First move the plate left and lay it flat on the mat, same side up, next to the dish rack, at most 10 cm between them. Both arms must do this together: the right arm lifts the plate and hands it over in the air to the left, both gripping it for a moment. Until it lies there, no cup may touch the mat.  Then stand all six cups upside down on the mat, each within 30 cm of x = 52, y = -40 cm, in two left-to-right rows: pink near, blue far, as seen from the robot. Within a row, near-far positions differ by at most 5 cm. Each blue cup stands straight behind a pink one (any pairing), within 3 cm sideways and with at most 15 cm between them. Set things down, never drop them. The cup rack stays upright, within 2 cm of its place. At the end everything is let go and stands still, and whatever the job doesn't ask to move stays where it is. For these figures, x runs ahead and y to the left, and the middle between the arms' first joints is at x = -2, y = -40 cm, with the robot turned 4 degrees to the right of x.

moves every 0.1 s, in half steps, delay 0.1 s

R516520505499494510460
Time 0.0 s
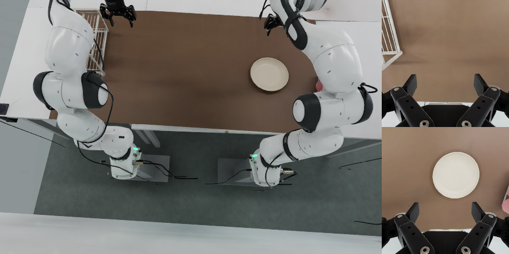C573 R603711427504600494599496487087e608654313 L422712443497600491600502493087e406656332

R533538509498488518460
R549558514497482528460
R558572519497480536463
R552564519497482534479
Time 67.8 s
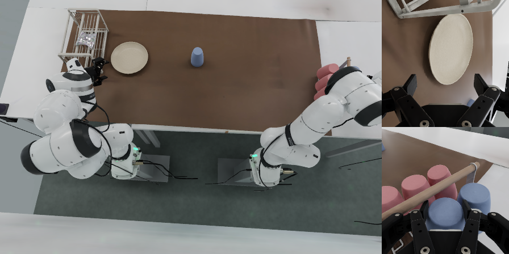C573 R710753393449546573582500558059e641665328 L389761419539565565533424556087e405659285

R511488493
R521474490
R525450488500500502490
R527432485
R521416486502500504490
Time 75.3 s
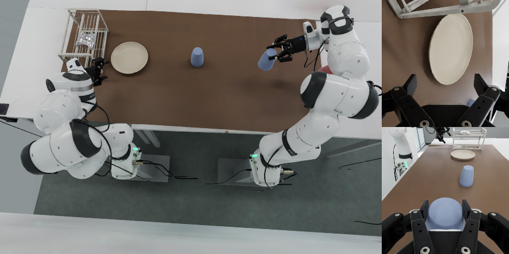C573 R597736422410542494494501600059e617657326 L389761419539565565533424556087e405659285

R435524556505484510490
R425526557505482510490
R440522552503486510490
R436524552503484510490
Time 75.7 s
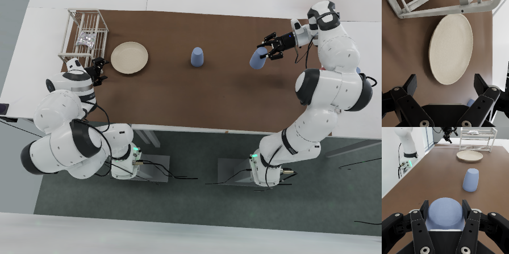C573 R587738425411542486485501599059e615659332 L389761419539565565533424556087e405659285

R433524554503484510490
R423524555503480512490
R438522548503484512490
R434524548501484512490
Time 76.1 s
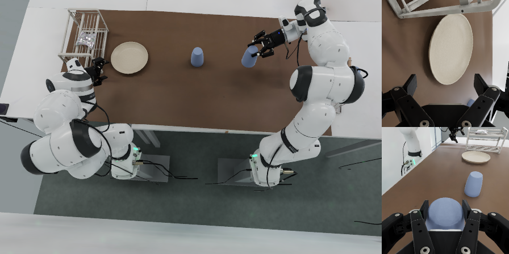C573 R576741429412543478476501597059e613662338 L389761419539565565533424556087e405659285

R430524549501482512490
R420524549501480512490
R434520544499482512490
R430522545499482512490
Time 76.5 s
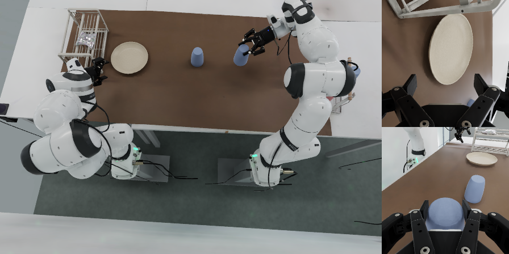C573 R566744433415543471467500595059e610666345 L389761419539565565533424556087e405659285

R426524545497480512490
R418524548497478512490
R434522542495482511490
R430526543495482511490
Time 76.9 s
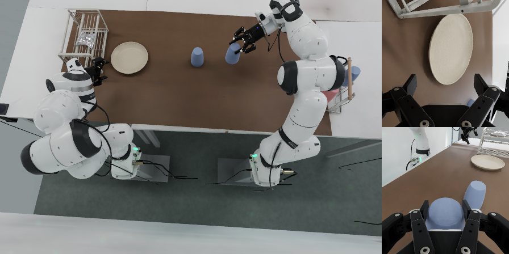C573 R555746437418543463458498591059e607672352 L389761419539565565533424556087e405659285

R426528543493482511490
R418530544493478509490
R433528536493482509490
R437546534493484507490
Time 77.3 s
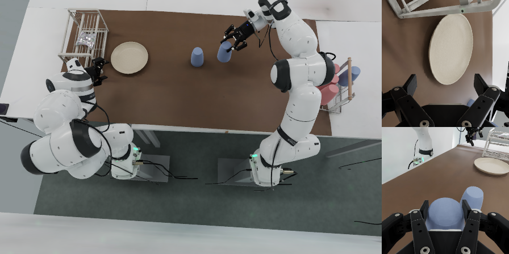C573 R544748441421542456450497587059e604679359 L389761419539565565533424556087e405659285

R448560529493484507490
R454564526493486507490
R458564522493486507490
R471550517492490505490
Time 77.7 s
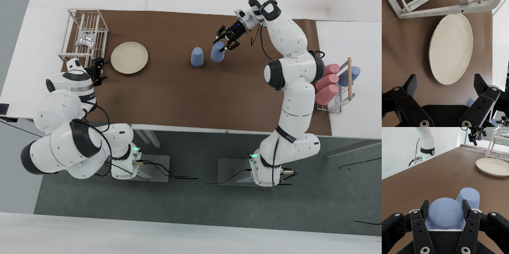C573 R537753444423541451445497584059e601687366 L389761419539565565533424556087e405659285

R483546510492492505490
R492544505494494505490
R496542502494494505490
R496542500494494505490
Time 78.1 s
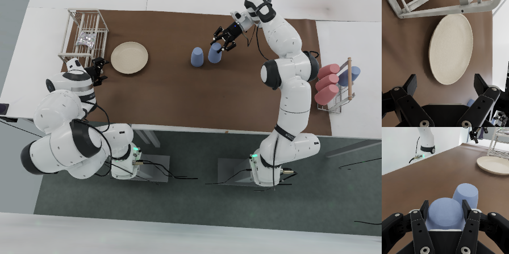C573 R534758446424541450444497583059e600692369 L389761419539565565533424556087e405659285

R496542500494494505490
R496540498496494504490
R498540498496494504490
R498542498496494504490
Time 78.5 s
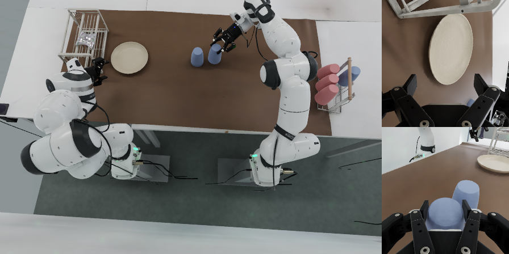C573 R534761446424540449444498583059e600693370 L389761419539565565533424556087e405659285

R496542498498494504490
R496538500498494504490
R496534500498494504490
R496532500498494504490
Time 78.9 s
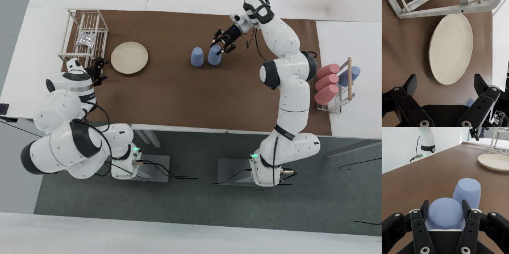C573 R534762446424540449444499583059e600694370 L389761419539565565533424556087e405659285

R496530500500494504490
R496530500498494504490
R498526498498496504490
R498520498
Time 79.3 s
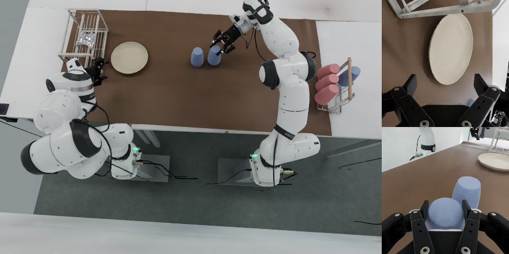C573 R534764446424540448443499582059e600696371 L389761419539565565533424556087e405659285

R500508498
hold
hold
hold
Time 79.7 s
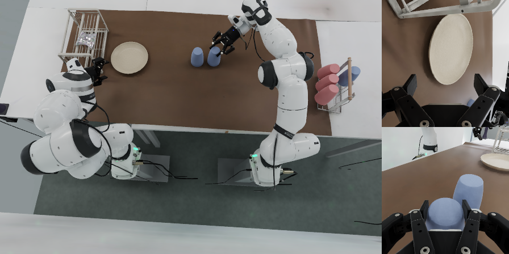C573 R534766446425539446441498581059e600698372 L389761419539565565533424556087e405659285

R500500502500502502519
R500500502500502502519
R500500500500502502519
R498498500500502502512
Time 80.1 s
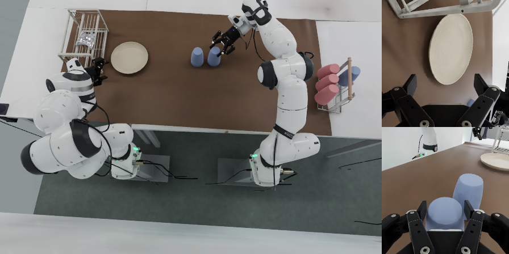C573 R534766446425539447442498581072e599698372 L389761419539565565533424556087e405659285

R496496498
R496496498
R498498498
R498498498
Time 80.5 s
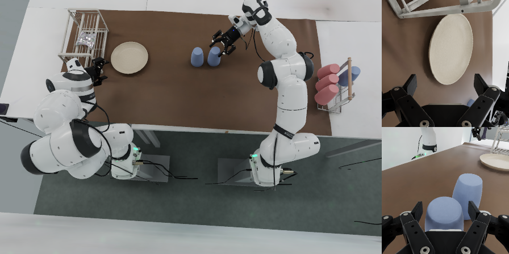C573 R534766446424538447442498581078e600698373 L389761419539565565533424556087e405659285

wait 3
R517474510
R534452523
R563420530
R587396534
R601402523497502492500
R603422511497504486500
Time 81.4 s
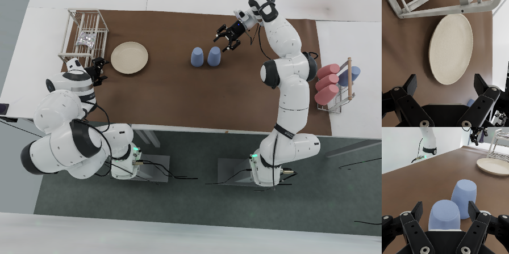C573 R541756450423538448443495582078e603697372 L389761419539565565533424556087e405659285

R598442495496504482500
R573466487496502482500
R574478477496504478500
R583486466496506474500
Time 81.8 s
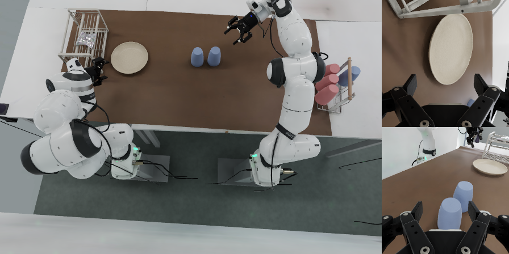C573 R553746452422541452446496584078e608693370 L389761419539565565533424556087e405659285

R597486461495508470500
R583488464496506474500
R585484464498508474500
R587488466499510472500
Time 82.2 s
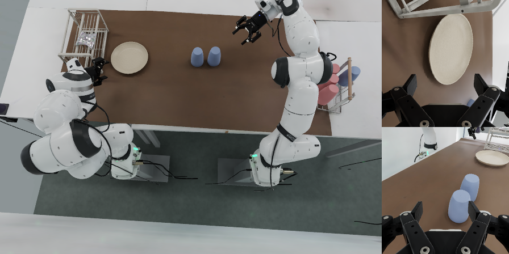C573 R564744449425548455449501586078e610686366 L389761419539565565533424556087e405659285

R597490465499512468500
R579492469500510474500
R581490468500510474500
R587490468499510472500
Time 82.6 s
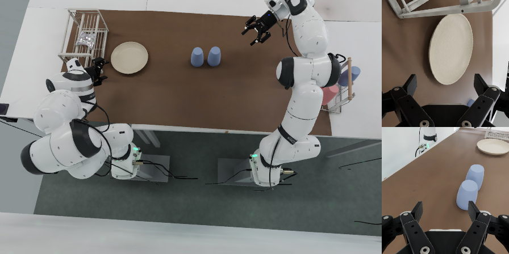C573 R575741446427555459453504588078e611679360 L389761419539565565533424556087e405659285

R597490467499512470500
R582490472500510474500
R584488470500512474500
R588488470499512472500
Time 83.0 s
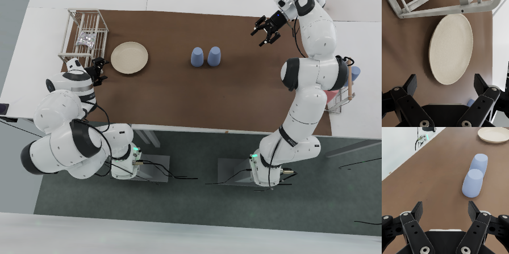C573 R587739443431563464458507591078e613673354 L389761419539565565533424556087e405659285

R597488467499514468500
R582488472498512474500
R584486470498512474500
R590488470499512472500
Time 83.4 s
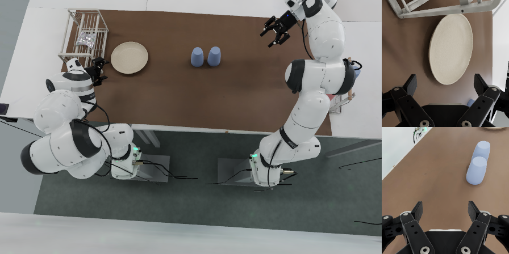C573 R598737439435569468464509593078e614669349 L389761419539565565533424556087e405659285

R600488469499514468500
R582488474500512474500
R584486472500512474500
R592488472499512472500
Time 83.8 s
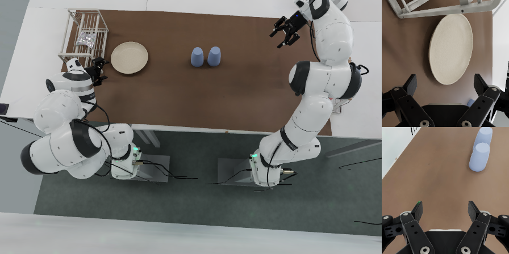C573 R609735436441576472470511595078e615666344 L389761419539565565533424556087e405659285

R602488469499514468500
R584488474498512474500
R586486472498514474500
R592488472497514472500
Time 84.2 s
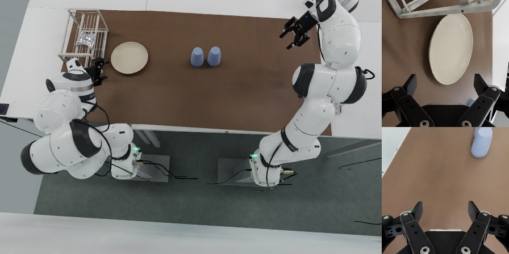C573 R620733433447581476476512596078e616663339 L389761419539565565533424556087e405659285

R604490468499514470500
R586490474500512474500
R588488472500512474500
R594488471499514472500
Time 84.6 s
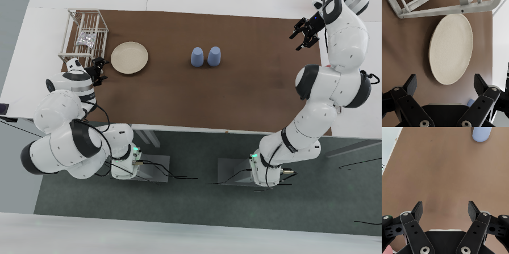C573 R632732430453586480482513597078e617661336 L389761419539565565533424556087e405659285

R604488468499514470500
R586490472498512476500
R588490472498514476500
R594490471500514474500
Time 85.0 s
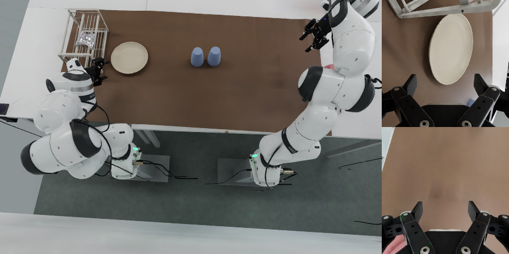C573 R643731427460590483488513598078e618660332 L389761419539565565533424556087e405659285

R606490468499514470500
R586490472500512474500
R588490470500512476500
R594490469500514474500
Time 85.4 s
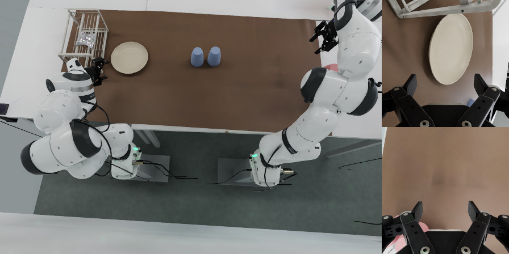C573 R655730424468594486493513599078e619659330 L389761419539565565533424556087e405659285

R605490466499516472500
R588490472498512476500
R590490472498512476500
R596492471498512474500
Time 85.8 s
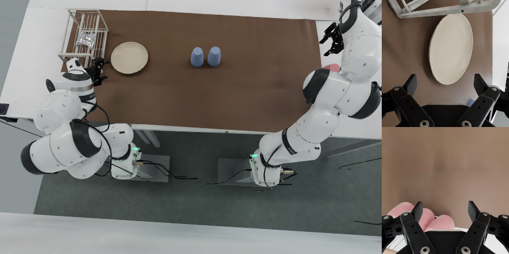C573 R666730421475596489499512599078e620658328 L389761419539565565533424556087e405659285

R608492468499514472500
R588492472498512476500
R590490470498512476500
R593490467500512474500
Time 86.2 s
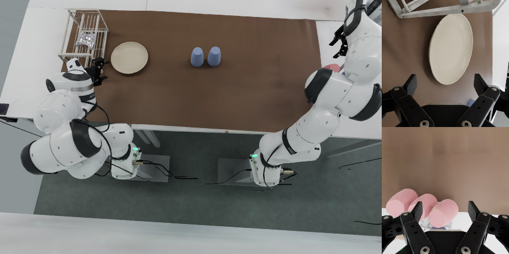C573 R678731418482598490505511599078e621658327 L389761419539565565533424556087e405659285

R605490466499514472500
R586490470500512476500
R587488468498512476500
R593488467498512476500
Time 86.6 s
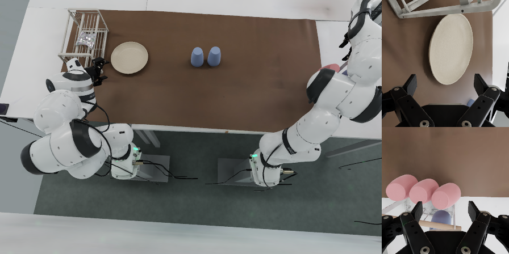C573 R690731415490599493510509599078e623658326 L389761419539565565533424556087e405659285

R605488466500514474500
R590488472498512476500
R592498470498512476500
R594506471498512474500
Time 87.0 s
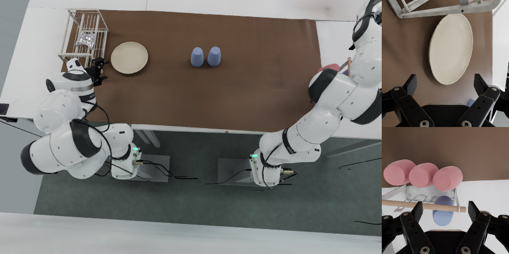C573 R701731411497600495515506599078e624658325 L389761419539565565533424556087e405659285

R600512471498512474500
R584508474496512478500
R562520480494510482500
R547528488495506484500
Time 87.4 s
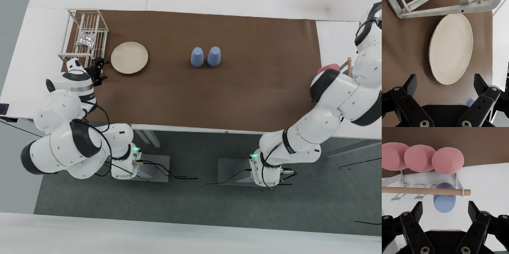C573 R711734408504600496520503598078e625658324 L389761419539565565533424556087e405659285

R539534492493506487500
R535534493493506487500
R535526493493504489500
R535518493493504489500
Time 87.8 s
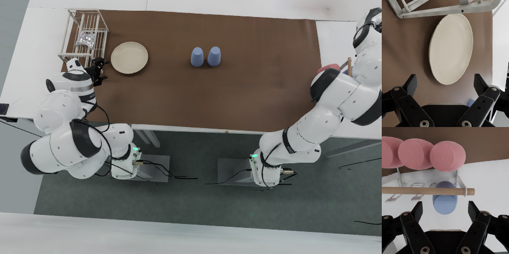C573 R712740407505600496521503598078e625658325 L389761419539565565533424556087e405659285

R535512493493504489500
R536510495495504488500
R536510495495504488500
R536510495495504488500
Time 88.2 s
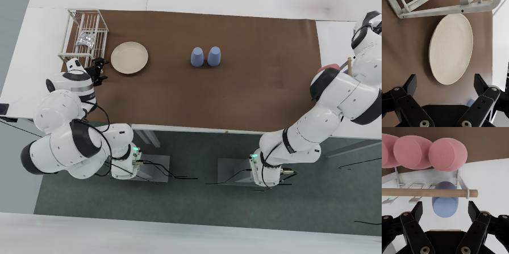C573 R713743407505600496521503598078e625658326 L389761419539565565533424556087e405659285

R534506495495504488500
R532500495495504488500
R532494495495504488500
R530492497495504490500
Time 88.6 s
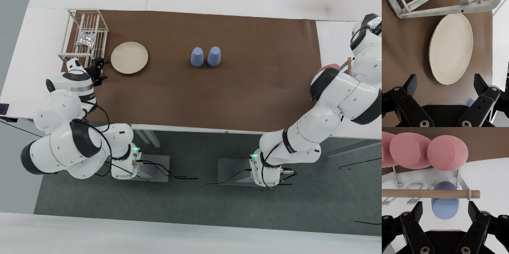C573 R713745407506600496521503598078e625659326 L389761419539565565533424556087e405659285

R530490495493504491500
R530490495493504491500
R528490497495502490500
R520492504497502492500
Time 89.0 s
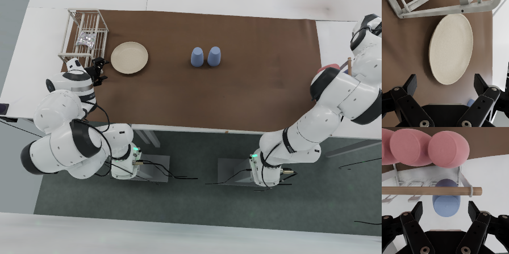C573 R715745406508600495522503597078e625659326 L389761419539565565533424556087e405659285

R512496505
R507498505
hold
hold
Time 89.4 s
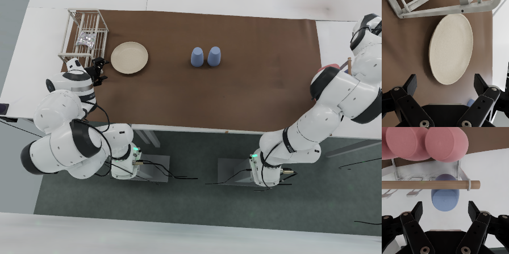C573 R717744406510599494523504597078e626659327 L389761419539565565533424556087e405659285

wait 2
R496498498
R496498498
R496498498
R496498498
R496498498
R496498498
R498518496
R499532494
R499536494
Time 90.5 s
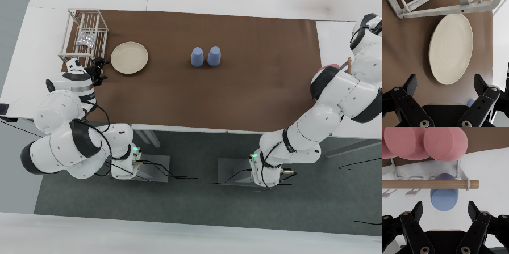C573 R718745406510599494523504597078e626659327 L389761419539565565533424556087e405659285

R502542496
R504542498
R504540500
R504532500
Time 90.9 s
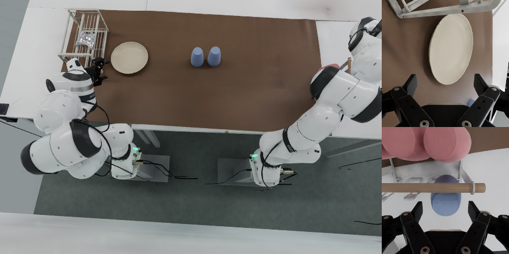C573 R718749406510599493523504597078e626659328 L389761419539565565533424556087e405659285

R504528500
R504528502
R504528502
R502530502
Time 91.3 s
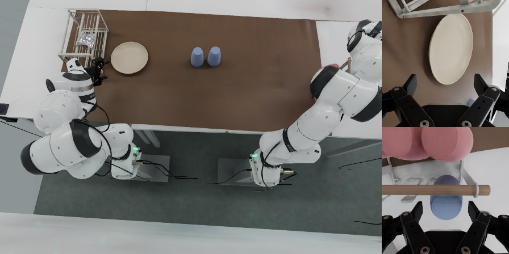C573 R718752405511599493523505597078e626660328 L389761419539565565533424556087e405659285

R502532502
R502526502
R502520502
R500514504
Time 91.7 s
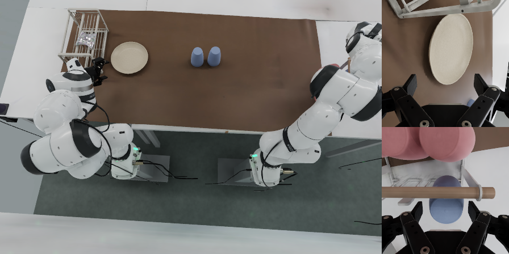C573 R718755405511599492523505597078e627660329 L389761419539565565533424556087e405659285

R500510504
R498510504
R498508504
R496506504
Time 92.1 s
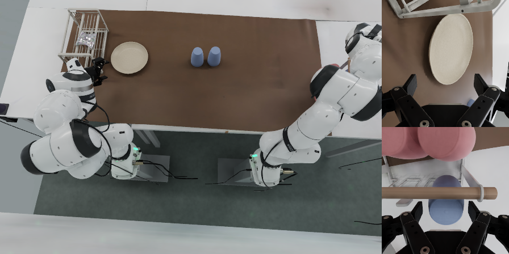C573 R719756405511599493523505597078e627660329 L389761419539565565533424556087e405659285

R496502504
R496500504
hold
hold
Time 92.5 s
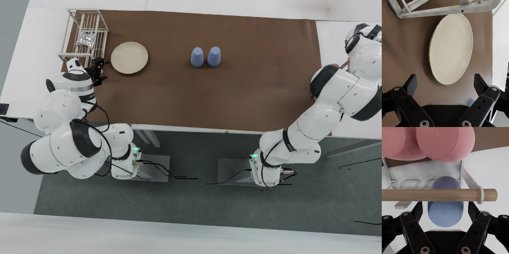C573 R718756405511599493523504597078e627660329 L389761419539565565533424556087e405659285

hold
hold
R502498500500500500460
R502498500500500500460
